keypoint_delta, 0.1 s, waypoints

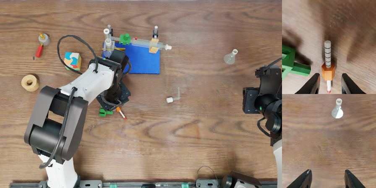R 334 709 253, -1 77 64, 100 1 1, 38. L -76 876 256, 10 98 -15, 83 0 56, 26. Camera 906, 1 95 32, 100 -1 0

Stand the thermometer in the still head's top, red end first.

R499500500506500500497500500 L500509499495500496503499500
